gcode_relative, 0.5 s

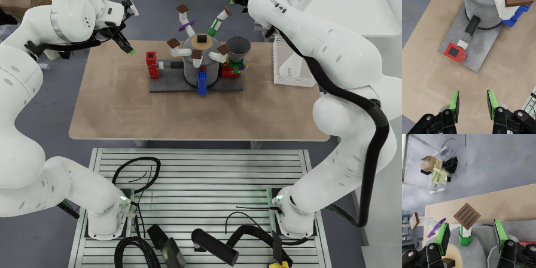R 712 -144 322, 59 49 -65, 2 -81 -59, 62. L 504 287 302, 23 -28 -93, -83 -55 -3, 41. Camera -192 25 1009, 43 -2 -91, 0 -100 2

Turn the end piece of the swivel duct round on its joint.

T1 G91 G1 X-1.1 Y-4.6 Z-7.6 A1.7 B-9.1 C13.9 S62.2
T2 G91 G1 X0.0 Y0.0 Z0.0 A0.0 B0.0 C0.0 S40.8
